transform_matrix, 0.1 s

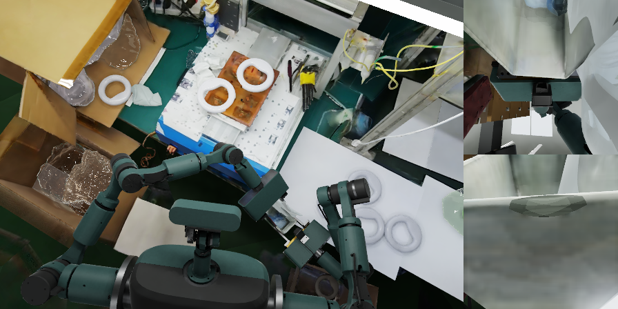R 244 -235 123, 59 76 -27, 79 -62 0, 62. L 259 -210 191, -47 -61 -64, 79 -61 0, 61. Camera 132 -67 1275, 28 4 -96, 13 -99 0
right matrix: 0.168 0.787 0.593 0.244 0.216 -0.617 0.757 -0.235 0.962 0.001 -0.273 0.123; gripper: 0.062
left matrix: 0.396 0.790 -0.468 0.259 0.508 -0.613 -0.605 -0.210 -0.765 0.002 -0.644 0.191; gripper: 0.061

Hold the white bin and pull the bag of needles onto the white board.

right matrix: 0.167 0.783 0.599 0.246 0.211 -0.622 0.754 -0.235 0.963 0.000 -0.269 0.125; gripper: 0.048
left matrix: 0.395 0.792 -0.465 0.256 0.509 -0.610 -0.607 -0.213 -0.765 0.002 -0.644 0.185; gripper: 0.021
